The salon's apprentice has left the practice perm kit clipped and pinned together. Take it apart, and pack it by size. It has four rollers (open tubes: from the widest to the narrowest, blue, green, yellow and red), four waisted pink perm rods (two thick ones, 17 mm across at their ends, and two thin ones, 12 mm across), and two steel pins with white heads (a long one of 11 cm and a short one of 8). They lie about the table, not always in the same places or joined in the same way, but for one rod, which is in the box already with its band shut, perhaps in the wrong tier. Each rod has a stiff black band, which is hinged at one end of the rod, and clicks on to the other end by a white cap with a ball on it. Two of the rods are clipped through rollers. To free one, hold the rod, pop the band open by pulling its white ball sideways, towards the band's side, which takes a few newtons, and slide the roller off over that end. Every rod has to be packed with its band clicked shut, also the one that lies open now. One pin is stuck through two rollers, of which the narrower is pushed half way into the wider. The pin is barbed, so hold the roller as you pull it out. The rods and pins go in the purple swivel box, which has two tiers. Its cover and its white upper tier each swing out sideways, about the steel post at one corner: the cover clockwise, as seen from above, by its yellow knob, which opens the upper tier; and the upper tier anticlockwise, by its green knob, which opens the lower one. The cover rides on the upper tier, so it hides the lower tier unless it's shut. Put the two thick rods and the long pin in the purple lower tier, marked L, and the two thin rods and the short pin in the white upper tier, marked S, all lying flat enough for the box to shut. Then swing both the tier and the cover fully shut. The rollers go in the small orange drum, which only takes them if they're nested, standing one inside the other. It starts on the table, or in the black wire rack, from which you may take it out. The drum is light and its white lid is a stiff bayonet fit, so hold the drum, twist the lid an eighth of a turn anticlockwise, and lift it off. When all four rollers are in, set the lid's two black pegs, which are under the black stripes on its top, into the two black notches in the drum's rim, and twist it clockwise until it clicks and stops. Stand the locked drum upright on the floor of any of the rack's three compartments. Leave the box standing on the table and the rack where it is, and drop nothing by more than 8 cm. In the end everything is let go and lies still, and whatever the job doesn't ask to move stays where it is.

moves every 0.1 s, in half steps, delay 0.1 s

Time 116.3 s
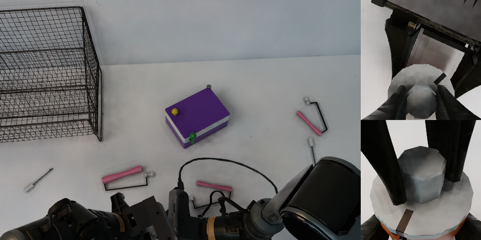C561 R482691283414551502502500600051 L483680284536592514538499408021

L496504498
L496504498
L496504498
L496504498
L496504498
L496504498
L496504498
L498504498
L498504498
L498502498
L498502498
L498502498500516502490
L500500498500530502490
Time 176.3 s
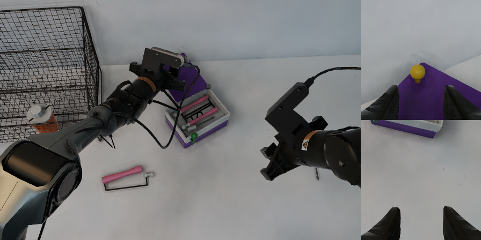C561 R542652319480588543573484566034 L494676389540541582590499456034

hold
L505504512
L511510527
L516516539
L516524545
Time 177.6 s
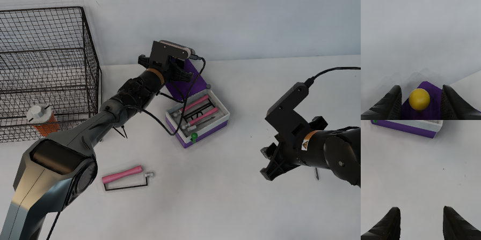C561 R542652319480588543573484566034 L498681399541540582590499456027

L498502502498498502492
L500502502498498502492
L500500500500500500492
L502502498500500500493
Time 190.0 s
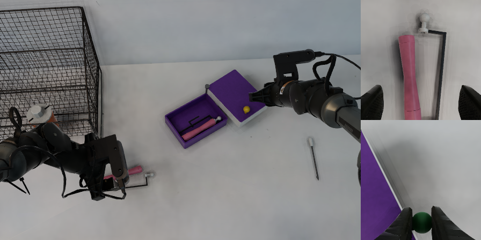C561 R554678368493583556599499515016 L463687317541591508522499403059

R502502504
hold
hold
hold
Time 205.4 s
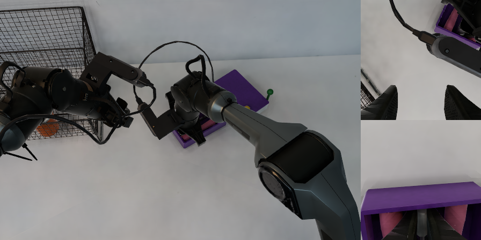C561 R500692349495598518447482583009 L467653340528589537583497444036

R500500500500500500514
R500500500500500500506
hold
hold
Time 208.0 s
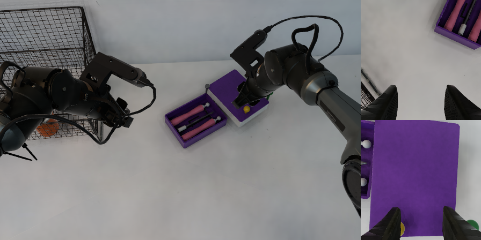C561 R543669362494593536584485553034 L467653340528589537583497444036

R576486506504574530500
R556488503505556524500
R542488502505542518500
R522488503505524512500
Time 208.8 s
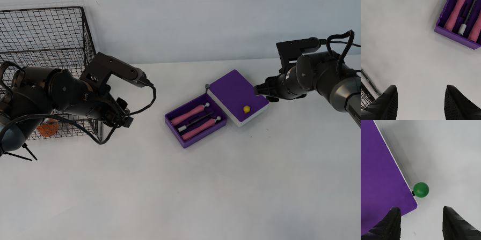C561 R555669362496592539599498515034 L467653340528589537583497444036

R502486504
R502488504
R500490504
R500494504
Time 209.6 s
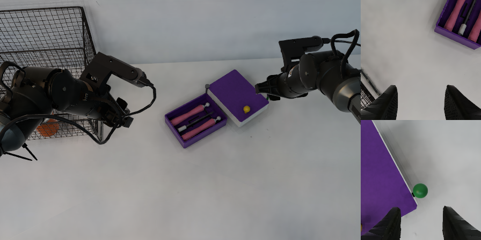C561 R555668363495592540599499515034 L467653340528589537583497444036

hold
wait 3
R498514508
R497528516
R495544522
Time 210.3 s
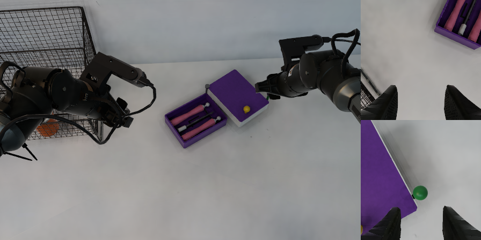C561 R555667364494591542599499515034 L467653340528589537583497444036

R495558524
R495560522
R495558522
R495540514
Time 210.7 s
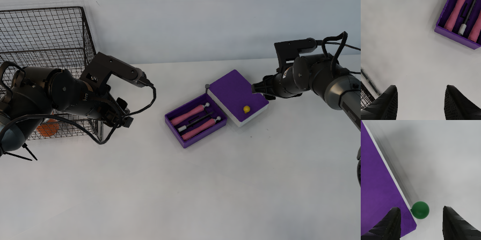C561 R554675368494591541599499515034 L467653340528589537583497444036

R496526506
R496516500498500500495
R496512500498500500495
R496514498498500500492
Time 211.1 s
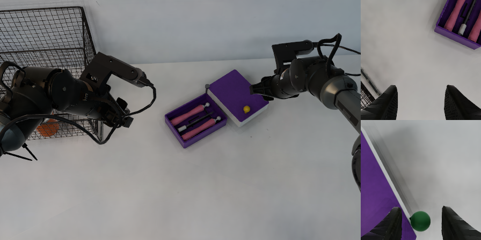C561 R554677369494591542599499515030 L467653340528589537583497444036

R496514498498500498492
R498512498498500500492
R500510498498500500492
R500506498498500498492
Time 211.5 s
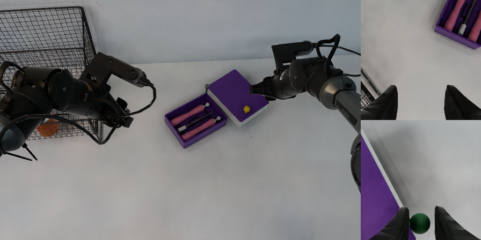C561 R554678369494591541599499515018 L467653340528589537583497444036

R500504498498500500493
R500504498498500500494
R502504498498500500495
R500504498498500500495
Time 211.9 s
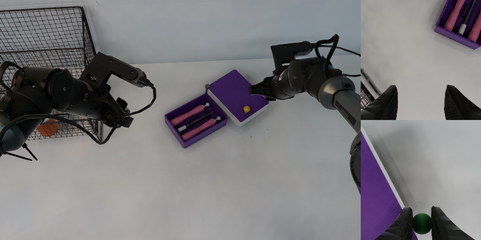C561 R554678369494591541599499515016 L467653340528589537583497444036

R500504498500500500506
hold
hold
hold
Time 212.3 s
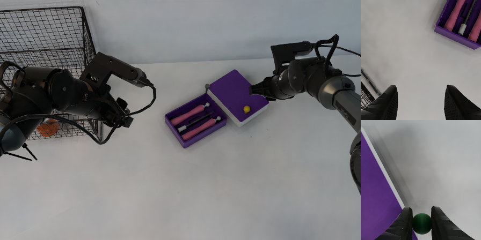C561 R554678369494591541599499515016 L467653340528589537583497444036

hold
hold
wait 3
R500502496
R500502496
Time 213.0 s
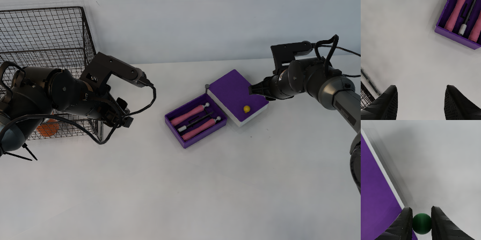C561 R554678369494591542599499515016 L467653340528589537583497444036

R500502496
R500502496
R493502476498498500500
R488502457498496500500
R479504437496492498500
R470502426496490498500
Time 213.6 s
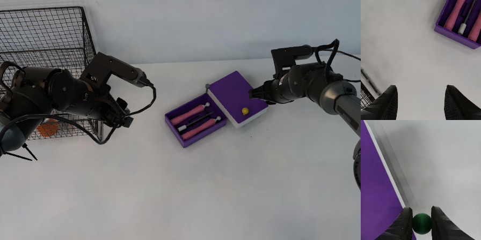C561 R553678364494590542599500516016 L467653340528589537583497444036

R462504424498486498500
R454504423498484500500
R448504429498482500500
R442504433498480500500
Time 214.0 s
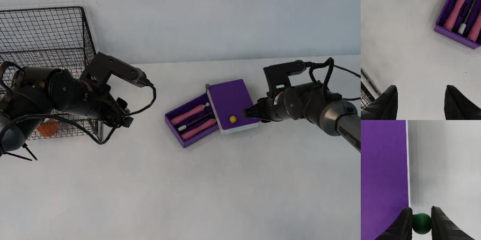C561 R546678352491591541597499524016 L467653340528589537583497444036

R435504438498478500500
R431504442498476500500
R425504450498476498500
R422504456498476498500
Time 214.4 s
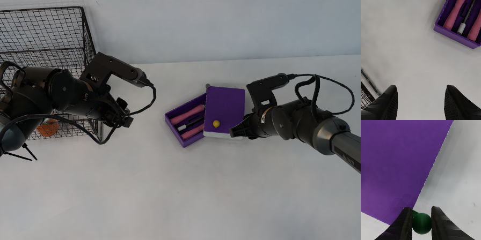C561 R536678343486591540593499536016 L467653340528589537583497444036

R420502466498476500500
R417502472498474500500
R417502480498476500500
R415502485498476498500
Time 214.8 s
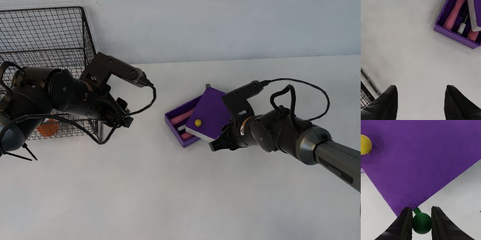C561 R523678338480591538588499548016 L467653340528589537583497444036

R420500494498480498500
R428500498498484498500
R446502501498488498500
R458502504498490498500
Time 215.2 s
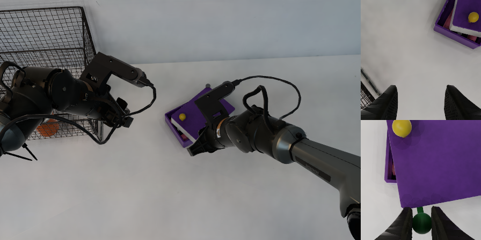C561 R511678337477590536582499557016 L467653340528589537583497444036

R466500504498492498500
R468502504498494498500
R472502504498494498500
R474502505498494498500
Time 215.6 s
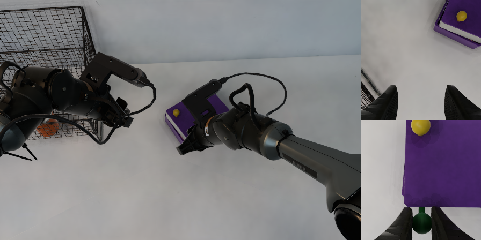C561 R506678338475590535581499559016 L467653340528589537583497444036

R482502501
R490502499
R492502500
R492502500
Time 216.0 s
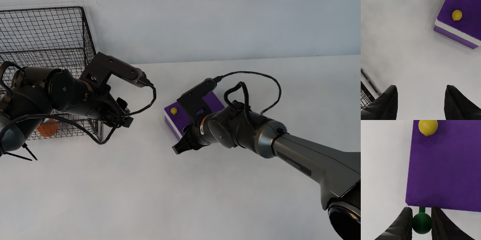C561 R505678339475590535580499560016 L467653340528589537583497444036

R492502500
R492502500
R492500500
R494500500
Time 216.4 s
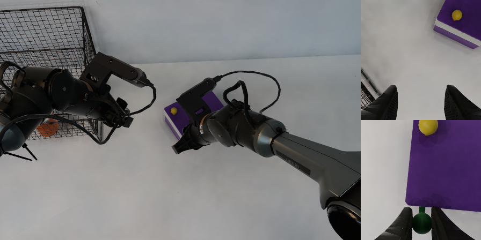C561 R504678339476591534580499560016 L467653340528589537583497444036

R494502500
R494500500
R496500500
R496502500
R496500500
R496500500
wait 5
R496500500500500500517
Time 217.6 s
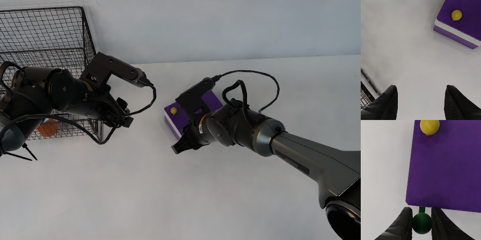C561 R504678339476591533580499561016 L467653340528589537583497444036

R496500500500500502517
R498496502502502502510
R504484508504504504500
R505482510504504504500
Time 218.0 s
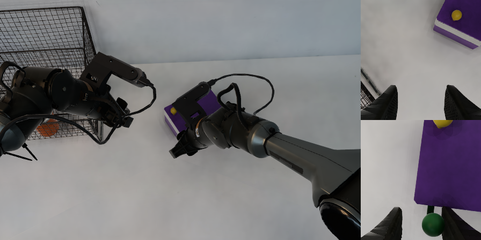C561 R503681337477592532578499562032 L467653340528589537583497444036

R506484508
R506464500
R508448496
R515434491
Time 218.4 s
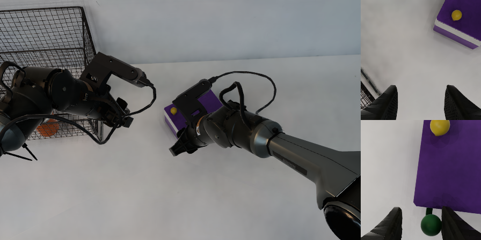C561 R503677338475591533579499562032 L467653340528589537583497444036

R519430487
R535438484500506500500
R549450483500508500500
R580456470502512502500
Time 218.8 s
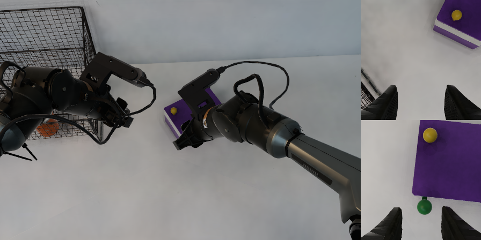C561 R507665336474590536580499560032 L467653340528589537583497444036

R605460456502516502500
R611466448504518502500
R605470446506518502500
R581482454504514500500
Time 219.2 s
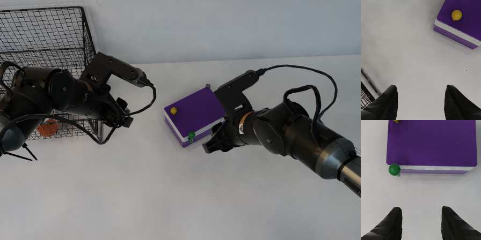C561 R524658328476588541586499551032 L467653340528589537583497444036

R560490463502510500500
R535498480500506500500
R519502489
R508504494
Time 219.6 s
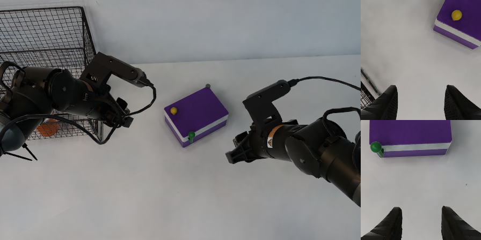C561 R531656324477587544588499547032 L467653340528589537583497444036

R506504496
R504504496
R504504496
R504504496
R504504496
R502502496
hold
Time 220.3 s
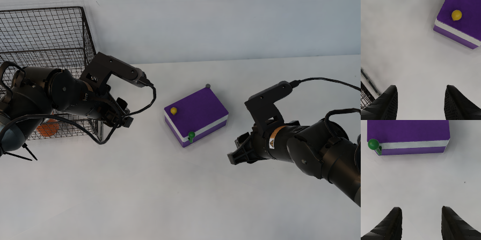C561 R531656324478587544588499547032 L467653340528589537583497444036

hold
hold
hold
hold
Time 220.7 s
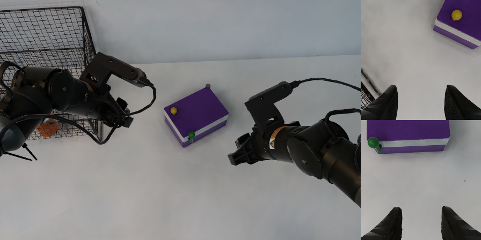C561 R531656324478587543588499547032 L467653340528589537583497444036

hold
hold
hold
hold
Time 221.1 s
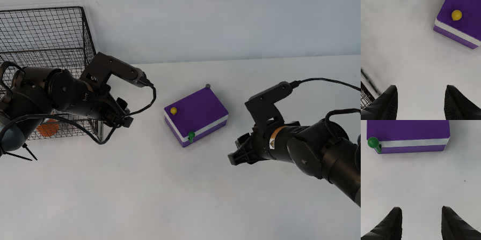C561 R531656324478587543588499547032 L467653340528589537583497444036

hold
hold
hold
hold
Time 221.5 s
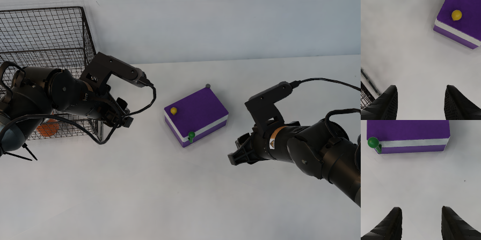C561 R531656324478587543588499547032 L467653340528589537583497444036

hold
hold
hold
hold
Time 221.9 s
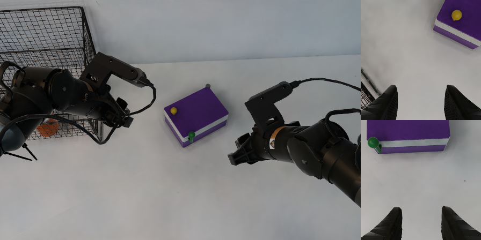C561 R531656324478587543588499547032 L467653340528589537583497444036

done
